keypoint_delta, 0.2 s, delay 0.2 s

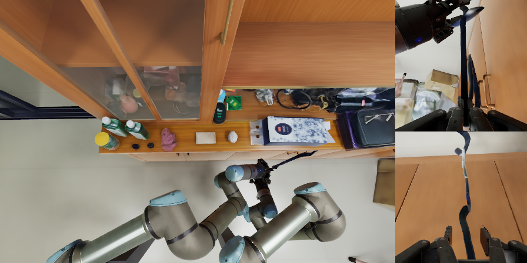R 425 1286 65, 3 67 74, -100 0 4, 45. L 422 1040 69, 81 57 10, -13 0 99, 6. Camera 926, 1 96 27, 100 -1 0

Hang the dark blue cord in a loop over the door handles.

R499505502496500501505500501 L500500500501500494499500506
